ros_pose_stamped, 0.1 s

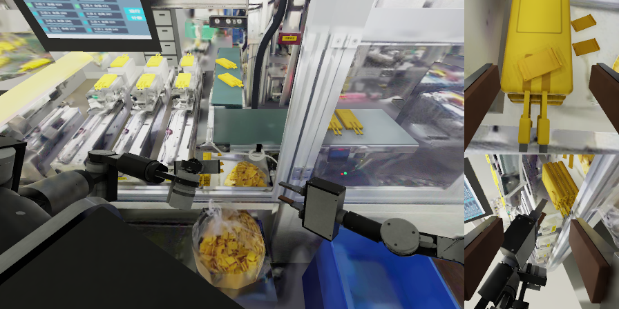R 556 116 204, 22 93 -29, -28 -22 -93, 40. L 563 437 121, 55 40 -73, 58 -82 -1, 53. Base. Head 32 42. Camera 120 29 729, 63 39 -67, 53 -85 1
right_pose: {position: {x: 0.5562, y: 0.1158, z: 0.2044}, orientation: {x: -0.782, y: 0.180, z: -0.003, w: 0.597}}
right_gripper: {position: 0.0404}
left_pose: {position: {x: 0.5631, y: 0.4367, z: 0.1208}, orientation: {x: -0.887, y: -0.280, z: -0.348, w: 0.114}}
left_gripper: {position: 0.0530}
base: {forward: 0.0000, left: 0.0000, turn_left: 0.000}
head: {pan: 0.557, tilt: 0.732}

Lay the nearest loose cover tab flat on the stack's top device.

right_pose: {position: {x: 0.5561, y: 0.1159, z: 0.2042}, orientation: {x: -0.782, y: 0.180, z: -0.002, w: 0.596}}
right_gripper: {position: 0.0402}
left_pose: {position: {x: 0.5570, y: 0.4225, z: 0.1321}, orientation: {x: -0.878, y: -0.285, z: -0.365, w: 0.123}}
left_gripper: {position: 0.0518}
head: {pan: 0.555, tilt: 0.730}
